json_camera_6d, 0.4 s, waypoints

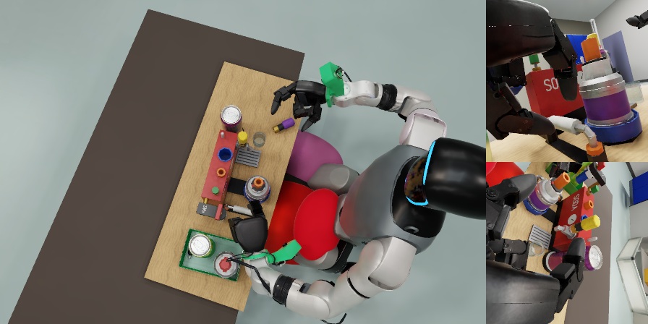R 113 -110 954, -54 83 -13, -84 -52 14, 75, tips -4 40 135, -6 127 128, -42 41 60. L 14 141 1034, -30 -35 89, -21 93 29, 32, tips 3 -64 131, 0 -105 126, -42 -41 59. Camera 1110, 0 -26 -97
{"right": {"position": [0.113, -0.110, 0.954], "rotation": [-0.048, -0.185, -0.981, -0.842, -0.521, 0.140], "gripper": 0.075, "thumb": [-0.004, 0.040, 0.135], "index": [-0.006, 0.127, 0.128], "middle": [-0.042, 0.041, 0.060]}, "left": {"position": [0.014, 0.141, 1.034], "rotation": [0.930, 0.100, 0.355, -0.212, 0.933, 0.291], "gripper": 0.032, "thumb": [0.003, -0.064, 0.131], "index": [0.000, -0.105, 0.126], "middle": [-0.042, -0.041, 0.059]}}

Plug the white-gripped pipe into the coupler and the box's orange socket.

{"right": {"position": [0.115, -0.114, 0.957], "rotation": [-0.053, -0.184, -0.982, -0.836, -0.530, 0.144], "gripper": 0.081, "thumb": [-0.003, 0.041, 0.136], "index": [-0.006, 0.127, 0.128], "middle": [-0.042, 0.041, 0.060]}, "left": {"position": [0.020, 0.145, 1.039], "rotation": [0.933, 0.110, 0.343, -0.212, 0.937, 0.277], "gripper": 0.039, "thumb": [0.004, -0.064, 0.131], "index": [0.000, -0.105, 0.126], "middle": [-0.042, -0.041, 0.059]}}
